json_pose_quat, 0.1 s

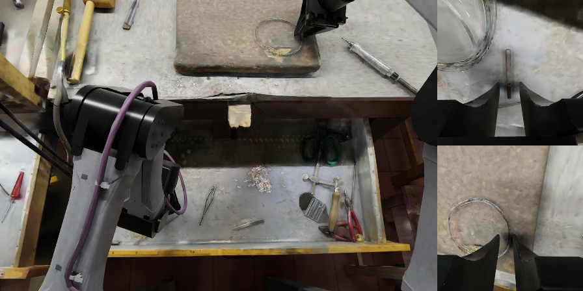R 560 -160 48, 45 24 -86, 6 -97 -24, 20. L 247 167 -243, 44 9 -89, 29 -96 5, 29. Camera 100 43 531, 37 -3 -93, -2 -100 2
{"right": {"position": [0.560, -0.160, 0.048], "rotation": [0.125, -0.964, -0.001, -0.234], "gripper": 0.020}, "left": {"position": [0.247, 0.167, -0.243], "rotation": [0.012, -0.962, -0.146, -0.232], "gripper": 0.029}}

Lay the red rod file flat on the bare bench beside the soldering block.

{"left": {"position": [0.248, 0.167, -0.246], "rotation": [0.013, -0.962, -0.144, -0.231], "gripper": 0.030}}
